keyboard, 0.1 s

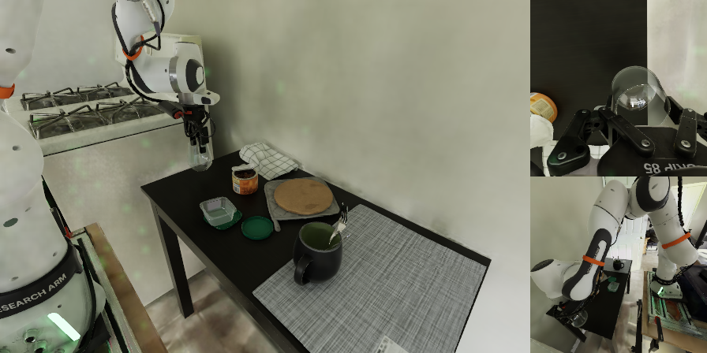R -243 410 873, -1 100 -1, -60 0 80, 78. Camera 497, 1 52 86, 100 -1 0

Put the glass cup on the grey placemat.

> x40
